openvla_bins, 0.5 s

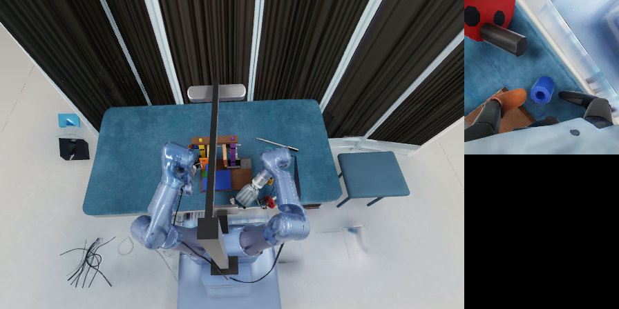R 87 231 1278, 13 26 96, -59 80 -14, 38, tips 2 99 115, -9 131 136, -13 79 74, -29 85 66, -47 88 59. L -206 -46 1204, -7 -100 6, -16 7 98, 14, tips -3 105 107, 14 121 132, 23 76 91, 36 82 75, 55 87 71. Camera 1265, -1 -48 -88

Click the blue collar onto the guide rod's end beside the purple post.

128 130 133 127 129 127 0 129 130 124 128 122 127 128 128 128 128 128 128 128 128 128 128 128 128 128 128 128 0 128 128 128 128 128 128 128 128 128 128 128 128 128 128 128
